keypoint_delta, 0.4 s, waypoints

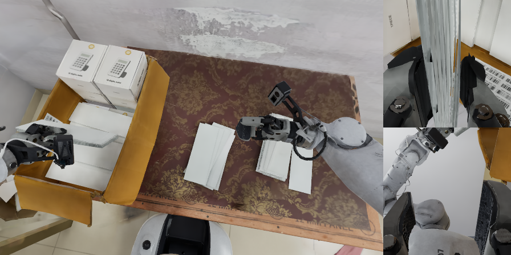R 131 498 190, -99 0 16, 0 100 0, 48. L -377 541 180, 17 76 63, -13 65 -75, 16. Camera 849, 0 94 34, 100 0 0

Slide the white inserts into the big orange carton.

R500500500499496500500505500 L501571501498490511494511488
